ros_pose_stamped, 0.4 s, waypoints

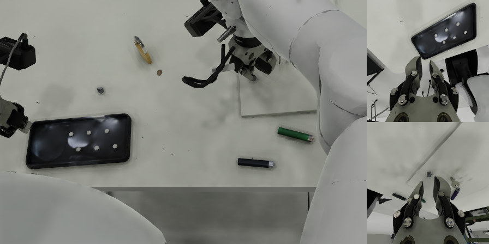R 523 -138 49, 0 0 -100, 78 -63 0, 23. L 364 253 110, 17 -5 -98, -31 -95 -1, 18. Camera 3 -215 860, 44 21 -87, 12 -98 -17
right_pose: {position: {x: 0.5233, y: -0.1377, z: 0.0485}, orientation: {x: -0.902, y: -0.432, z: 0.002, w: 0.002}}
right_gripper: {position: 0.0234}
left_pose: {position: {x: 0.3642, y: 0.2531, z: 0.1102}, orientation: {x: 0.983, y: -0.158, z: 0.089, w: 0.011}}
left_gripper: {position: 0.0181}

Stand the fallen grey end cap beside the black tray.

right_pose: {position: {x: 0.5320, y: -0.1288, z: 0.0243}, orientation: {x: -0.897, y: -0.441, z: -0.005, w: -0.001}}
right_gripper: {position: 0.0249}
left_pose: {position: {x: 0.3642, y: 0.2532, z: 0.1103}, orientation: {x: 0.983, y: -0.158, z: 0.088, w: 0.012}}
